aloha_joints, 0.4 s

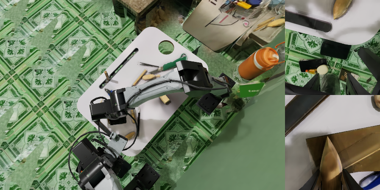R joints 55 130 105 -54 1 5, 276 116 28, 12 15 -98, 77 -63 -1, 24. L joints -5 62 46 -70 8 70, 161 242 96, 6 -15 -99, -96 -27 -2, 32. Camera 104 130 878, 17 -19 -97, -75 -67 0
[-0.084, 1.074, 0.796, -1.220, 0.145, 1.214, 0.32, 0.967, 2.266, 1.825, -0.940, 0.009, 0.079, 0.25]

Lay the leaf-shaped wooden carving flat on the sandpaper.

[-0.074, 1.074, 0.795, -1.235, 0.168, 1.271, 0.32, 0.974, 2.285, 1.845, -0.913, 0.013, 0.080, 0.22]
